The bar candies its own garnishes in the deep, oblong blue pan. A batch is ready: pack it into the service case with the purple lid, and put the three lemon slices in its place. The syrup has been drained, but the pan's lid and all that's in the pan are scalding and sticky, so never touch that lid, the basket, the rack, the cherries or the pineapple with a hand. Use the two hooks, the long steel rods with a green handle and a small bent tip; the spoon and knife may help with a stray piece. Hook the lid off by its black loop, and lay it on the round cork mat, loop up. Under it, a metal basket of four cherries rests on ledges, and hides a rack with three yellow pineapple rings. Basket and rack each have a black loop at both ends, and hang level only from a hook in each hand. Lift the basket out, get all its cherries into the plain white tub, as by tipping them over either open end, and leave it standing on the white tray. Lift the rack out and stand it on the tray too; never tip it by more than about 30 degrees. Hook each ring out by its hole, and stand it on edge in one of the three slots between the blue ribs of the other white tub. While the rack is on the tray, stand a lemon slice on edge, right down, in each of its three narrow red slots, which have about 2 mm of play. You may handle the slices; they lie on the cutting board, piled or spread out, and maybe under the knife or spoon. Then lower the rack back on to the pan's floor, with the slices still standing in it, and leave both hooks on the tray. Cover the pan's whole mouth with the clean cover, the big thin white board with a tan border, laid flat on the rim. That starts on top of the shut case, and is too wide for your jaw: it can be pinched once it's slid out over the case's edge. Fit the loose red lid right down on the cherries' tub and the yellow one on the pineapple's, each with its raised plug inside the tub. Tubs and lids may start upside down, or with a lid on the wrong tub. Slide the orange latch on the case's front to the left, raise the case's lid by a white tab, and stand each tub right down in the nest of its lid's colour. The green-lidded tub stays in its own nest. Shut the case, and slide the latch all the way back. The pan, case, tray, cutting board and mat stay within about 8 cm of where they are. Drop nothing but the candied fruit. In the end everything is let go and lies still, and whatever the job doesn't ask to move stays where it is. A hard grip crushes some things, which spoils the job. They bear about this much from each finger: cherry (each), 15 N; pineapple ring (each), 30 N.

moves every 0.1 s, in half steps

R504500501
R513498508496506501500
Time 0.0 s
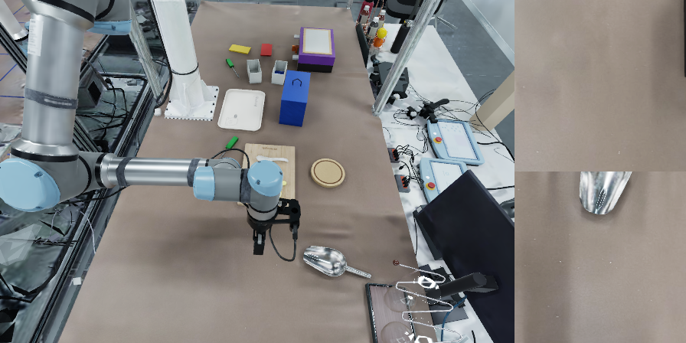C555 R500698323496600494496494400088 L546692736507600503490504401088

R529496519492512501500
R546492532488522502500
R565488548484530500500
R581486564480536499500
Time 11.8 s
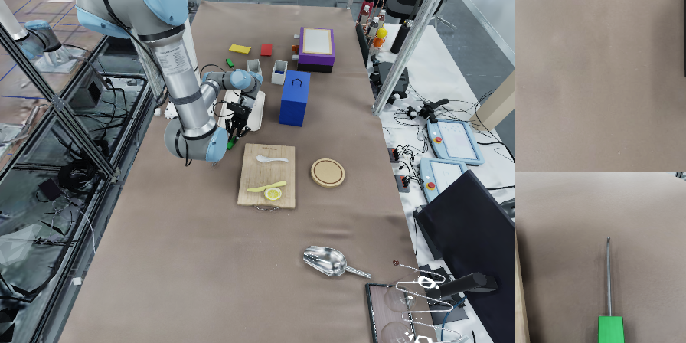C555 R469744460465570438413499549026 L546692736507600503490504401087

R502410504
R504426501
R502454502
R504474501
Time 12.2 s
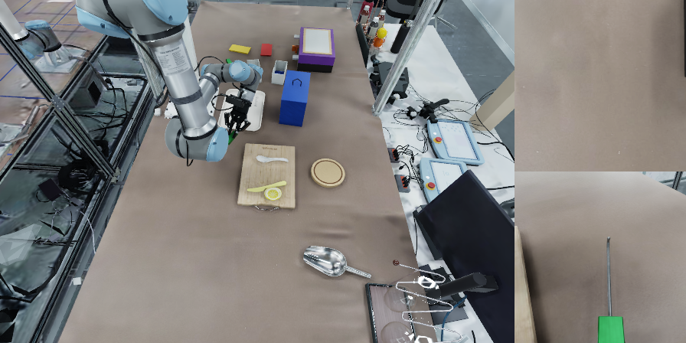C555 R469735460465570438413499549026 L546692736507600503490504401087

R504486501
R504492503
R504494503
R504496503
R502496504
R502496502
R502496502
R502496502
R502496502
R502496502
R504496501
R504498501
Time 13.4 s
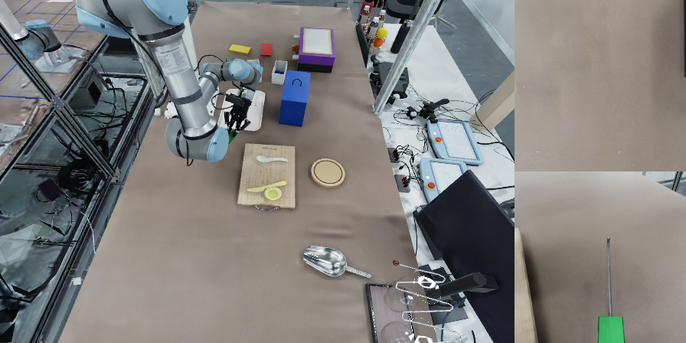C555 R469734460465570438413499549026 L546692736507600503490504401087

R504498501
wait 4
R506496503502496502490
R513494504506492503490
R523488507509488507490
R534482510513482510490
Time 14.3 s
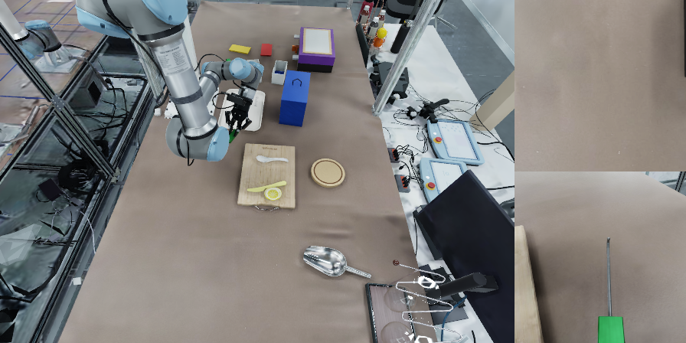C555 R471733460466571438411497546026 L546692736507600503490504401087

R544476513518476514490
R554470515522468515490
R563462516525462519490
R571456519529458521490
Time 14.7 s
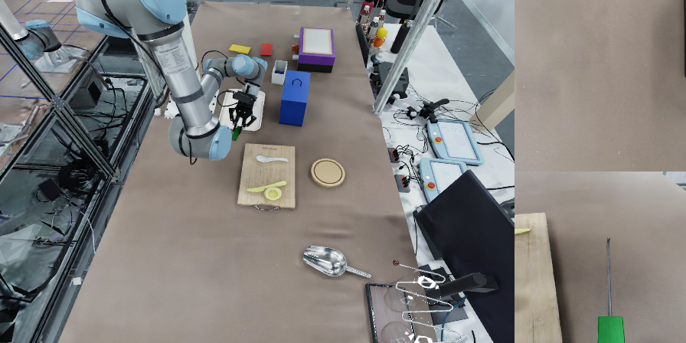C555 R477729462468574441407488535026 L546692736507600503490504401087

R579450520529452521490
R585446519531448522490
R591440521531442522490
R595434520531438524490
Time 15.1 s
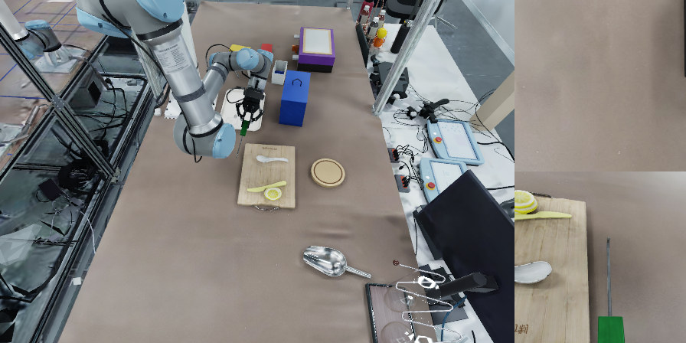C555 R487723464473578444404476512026 L546692736507600503490504401087

R599428518531434524490
R601424517531432524490
R603418515529428523490
R602416513529426523490
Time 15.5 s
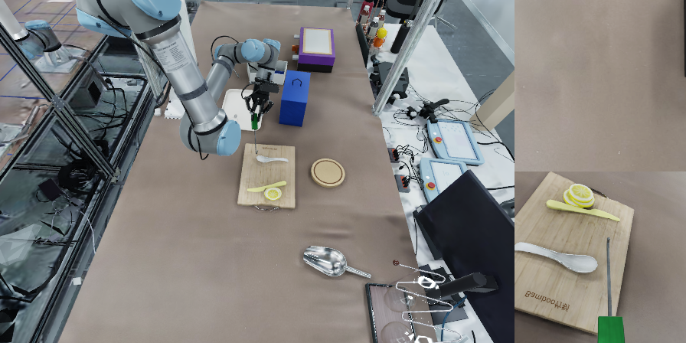C555 R497715466479583448407467486026 L546692736507600503490504401087

R602412511527424521490
R602408509525424521490
R600406508521424520490
R597404504518424518490
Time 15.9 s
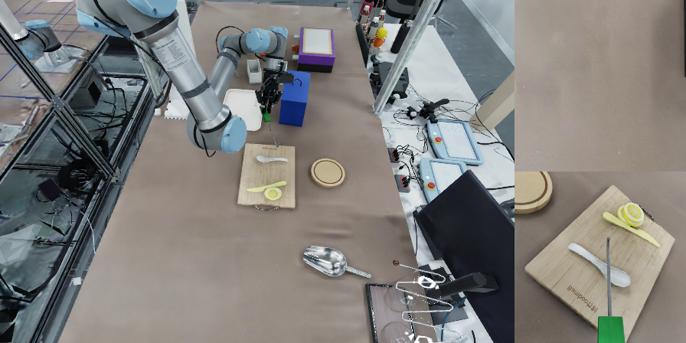C555 R511703468489587452422462450026 L546692736507600503490504401087

R593404502516424516490
R589406501514426514490
R585408499512428515490
R578410498510430513490
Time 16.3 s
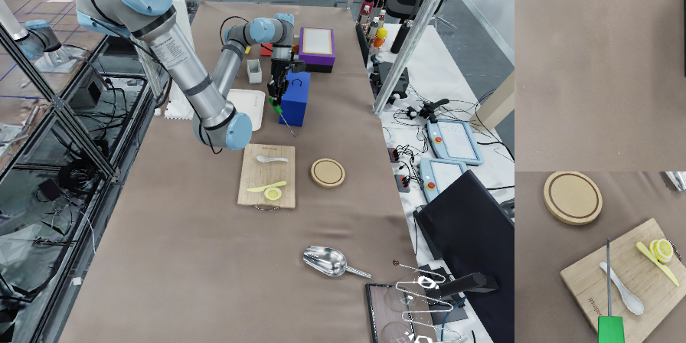C555 R522692468497589455444462427026 L546692736507600503490504401087

R574414497507434511490
R568418495505438509490
R560424496503444508490
R554430495501450506490
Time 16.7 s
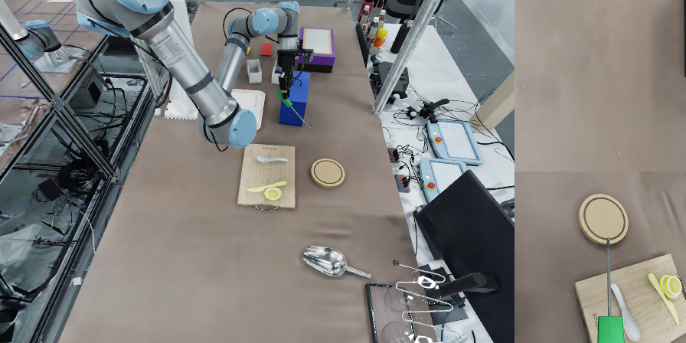C555 R530682468504591458467462414026 L546692736507600503490504401087

R546438496501456506490
R538448495501464504490
R530458496501470504490
R520470497500480502490
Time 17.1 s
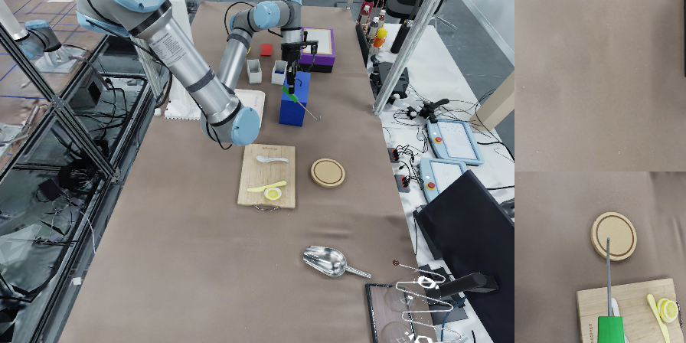C555 R535676467509591459482461410026 L546692736507600503490504401087

R514482500500486502490
R508490501500492500490
R504494501
hold
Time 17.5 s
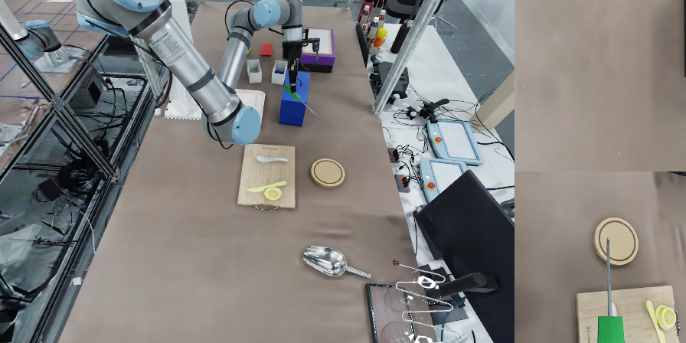C555 R536674467510591459486461409026 L546692736507600503490504401087

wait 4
R500500502500498502490
R501500504501494504490
R501500508503488508490
R503500512504480514490
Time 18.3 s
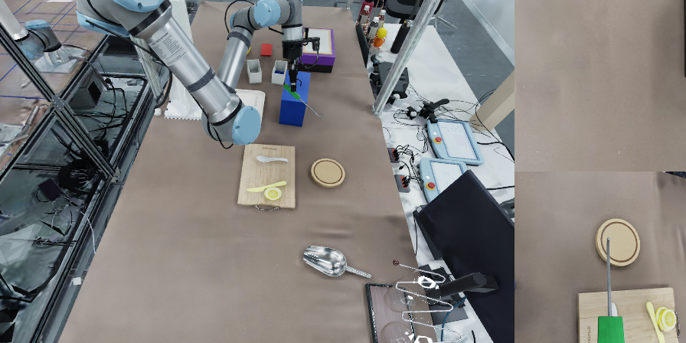C555 R536674468511591460489461409026 L546692736507600503490504401087

R504500518504470518490
R507498521505460522490
R507496527507452525490
R508496531508444529490
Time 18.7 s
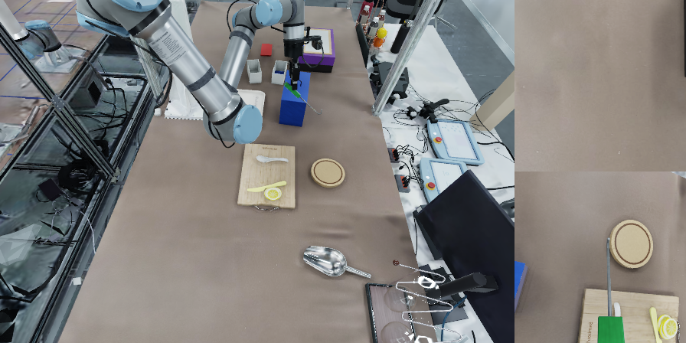C555 R537673470509593464506463407026 L546692736507600503490504401087

R508494535510436531490
R511492539512430531490
R511490543512424533490
R512488545514420532490
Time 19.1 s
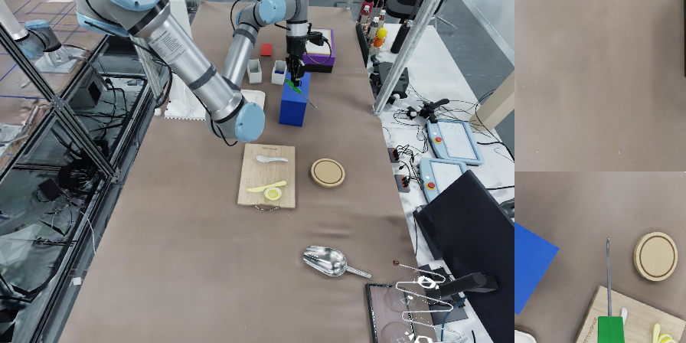C555 R538672475506595470537470412026 L546692736507600503490504401087

R512486547514418530490
R514486547516416530490
R514484547516416528490
R514484545517416526490
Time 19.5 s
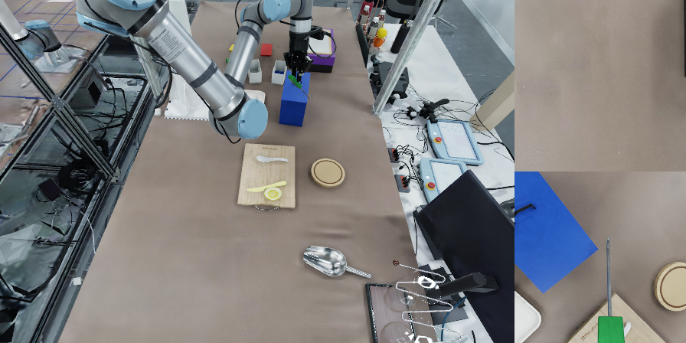C555 R539671480503597477565480426026 L546692736507600503490504401087

R514482545517418522490
R513482543517422520490
R513482539516426516490
R510484535514434514490
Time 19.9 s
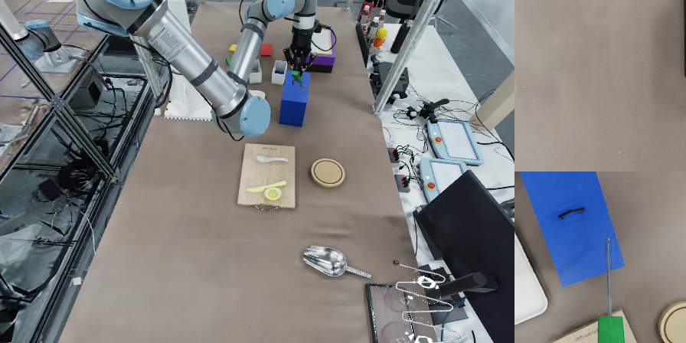C555 R540668485501599484587492452026 L546692736507600503490504401087

R510484531514440512490
R507486527511450511490
R507490521509460509490
R506492515507470505490
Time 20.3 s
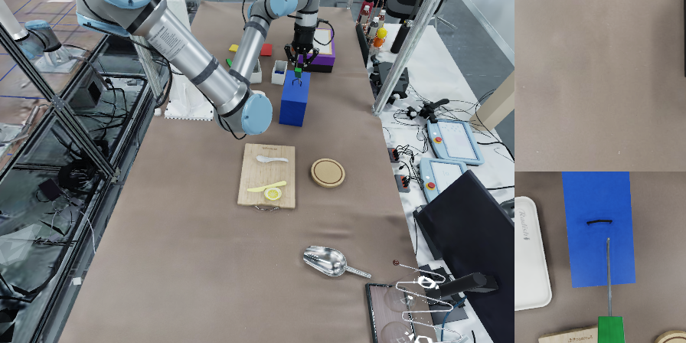C555 R541666489499600490597499475026 L546692736507600503490504401087

R503496510504482503490
R503498506502490502490
hold
hold
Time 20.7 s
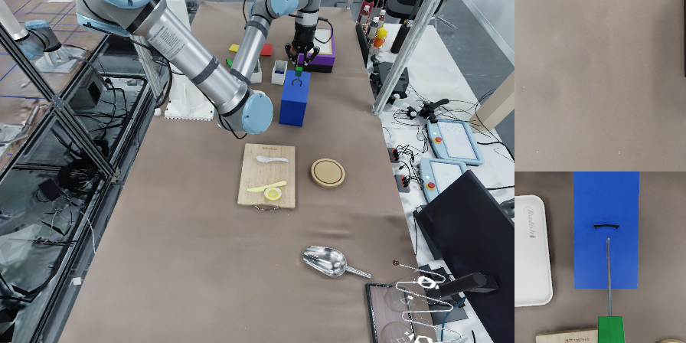C555 R542666490499600492598500481026 L546692736507600503490504401087

hold
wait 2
R500514500
R500524502
R501536504
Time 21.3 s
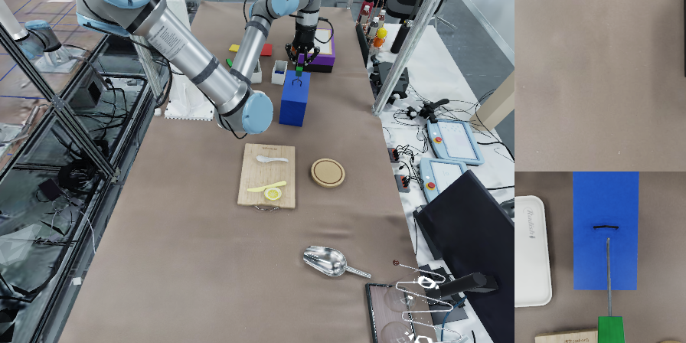C555 R542666490499600492598500482026 L546692736507600503490504401087

R498542502
R497546504500498502490
R497548504
R497540506
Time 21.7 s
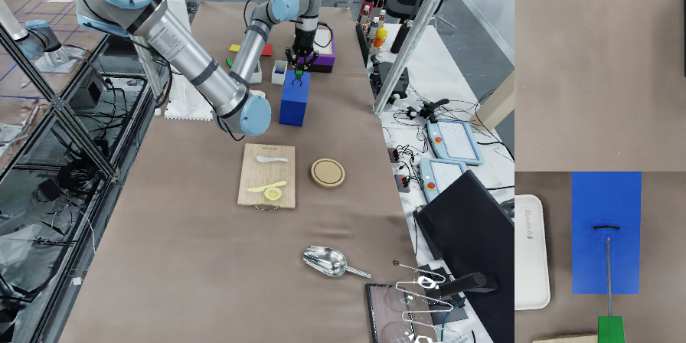C555 R542671491498600492598500482026 L546692736507600503490504401087

R497534506
R499526510
R500520512
R501514522
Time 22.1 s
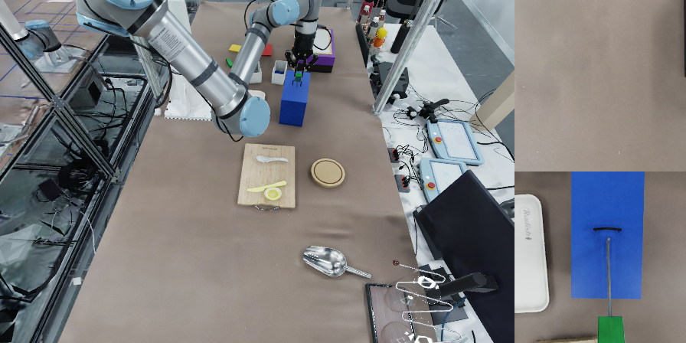C555 R542674492498600492598501482026 L546692736507600503490504401087

R502510530
R505506538
R505504542
R502492534
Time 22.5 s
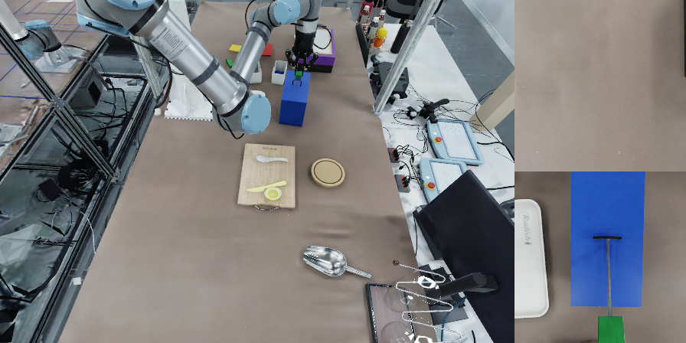C555 R543675495498600492598501482026 L546692736507600503490504401087

R501480524
R500470514
R497464508
R498432502
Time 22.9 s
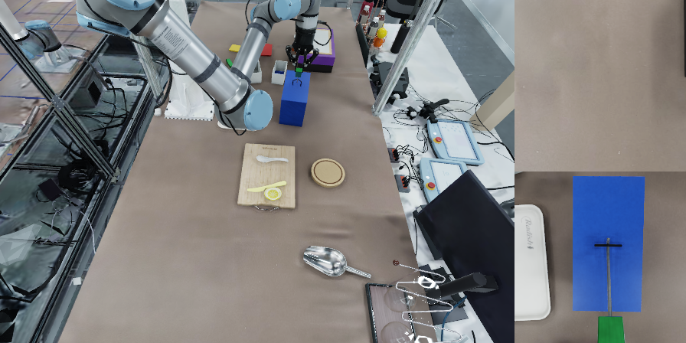C555 R543672498498600492598501482026 L546692736507600503490504401087

R500402500
R498412500
R498434500
R498460500
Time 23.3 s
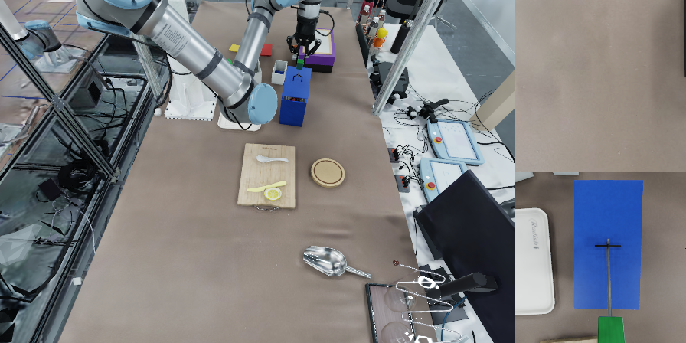C555 R543662498498600492598501482026 L546692736507600503490504401087

R498480500
R498490500
R498494500
hold
